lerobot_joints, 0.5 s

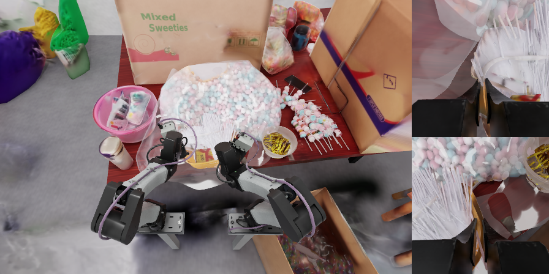R joints 34 68 19 15 47 41, 295 -121 93, 88 -29 -39, -39 -89 -24, 9. L joints -18 67 23 8 -12 -31, 305 107 84, 82 -5 -56, 15 -94 31, 7. Camera -195 -4 957, 53 1 -85, 1 -100 0
{"right_j1.pos": 34.0, "right_j2.pos": 68.3, "right_j3.pos": 18.7, "right_j4.pos": 15.4, "right_j5.pos": 46.6, "right_j6.pos": 41.2, "right_grip.pos": 10, "left_j1.pos": -18.2, "left_j2.pos": 66.9, "left_j3.pos": 23.0, "left_j4.pos": 8.5, "left_j5.pos": -11.9, "left_j6.pos": -30.7, "left_grip.pos": 8}

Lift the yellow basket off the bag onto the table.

{"right_j1.pos": 33.7, "right_j2.pos": 70.6, "right_j3.pos": 15.1, "right_j4.pos": 25.0, "right_j5.pos": 49.4, "right_j6.pos": 40.8, "right_grip.pos": 0, "left_j1.pos": -19.4, "left_j2.pos": 70.6, "left_j3.pos": 18.0, "left_j4.pos": 22.4, "left_j5.pos": -12.6, "left_j6.pos": -31.8, "left_grip.pos": 0}
